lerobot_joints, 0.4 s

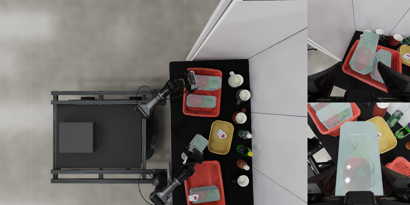R joints 43 77 -70 6 58 -10, 228 -57 205, 30 42 -85, 80 -60 -2, 85. L joints 39 50 -61 -20 64 27, 220 404 266, 68 19 -70, 27 -96 0, 99. Camera -14 244 2011, -2 1 -100, 100 -1 -2
{"right_j1.pos": 42.8, "right_j2.pos": 76.9, "right_j3.pos": -69.6, "right_j4.pos": 5.9, "right_j5.pos": 57.6, "right_j6.pos": -10.2, "right_grip.pos": 86, "left_j1.pos": 39.4, "left_j2.pos": 49.6, "left_j3.pos": -60.8, "left_j4.pos": -19.8, "left_j5.pos": 63.7, "left_j6.pos": 26.7, "left_grip.pos": 99}

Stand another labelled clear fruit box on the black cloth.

{"right_j1.pos": 47.7, "right_j2.pos": 82.8, "right_j3.pos": -66.7, "right_j4.pos": 12.4, "right_j5.pos": 47.7, "right_j6.pos": -22.0, "right_grip.pos": 75, "left_j1.pos": 39.4, "left_j2.pos": 49.6, "left_j3.pos": -60.8, "left_j4.pos": -19.8, "left_j5.pos": 63.7, "left_j6.pos": 26.7, "left_grip.pos": 100}
